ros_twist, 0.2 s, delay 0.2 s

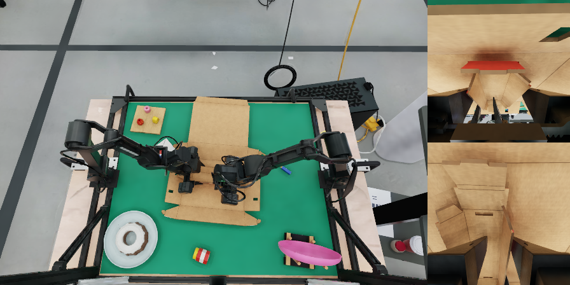R -27 -23 17, 4 38 -93, -100 9 0, 28. L 9 71 19, -5 -69 -72, 100 -9 1, 70. Camera -284 9 1012, 40 1 -91, 1 -100 -1

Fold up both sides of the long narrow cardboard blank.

right_twist: {linear: {x: 0.002, y: -0.005, z: -0.010}, angular: {x: -0.08, y: 0.02, z: 0.00}}
right_gripper: {position: 0.028}
left_twist: {linear: {x: 0.000, y: 0.000, z: 0.000}, angular: {x: 0.00, y: 0.00, z: 0.00}}
left_gripper: {position: 0.068}
